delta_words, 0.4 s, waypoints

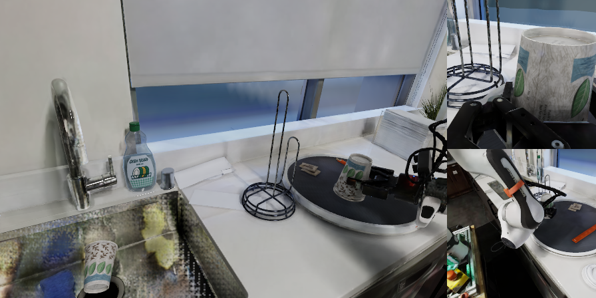R 401 365 640, -79 11 60, 60 -2 80, 74. Camera 477, 2 42 91, 100 -5 0

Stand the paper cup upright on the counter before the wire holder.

R right 1 up 25 near 9 tipnear 2 ccw 1 tipright 1 close 1
